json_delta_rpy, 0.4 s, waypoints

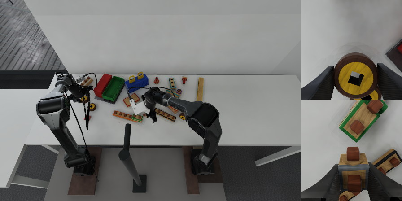R 261 -26 85, 11 11 -99, 89 43 14, 31. L 380 379 50, 14 -4 -99, 50 -86 11, 51. Camera -175 -37 889, 54 0 -84, 0 -100 0

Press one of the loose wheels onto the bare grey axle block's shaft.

{"right": {"position": {"x": 16.5, "y": 51.4, "z": 44.6}, "rotation": {"roll": 11.5, "pitch": -4.9, "yaw": -4.1}, "grip": 0.00}, "left": {"position": {"x": -15.3, "y": -29.3, "z": 21.1}, "rotation": {"roll": -8.2, "pitch": 3.7, "yaw": 8.1}, "grip": 0.11}}
